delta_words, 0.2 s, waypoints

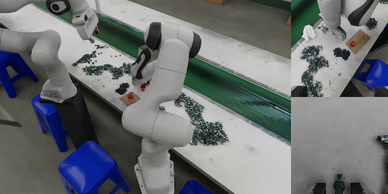R -2 930 1006, 1 100 -1, 80 0 60, 29. L -277 564 988, 26 96 -1, -9 1 -100, 78. Camera 941, 0 73 69, 100 1 0

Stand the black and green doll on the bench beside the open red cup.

R right 0 tipaway 0 close 22 L right 0
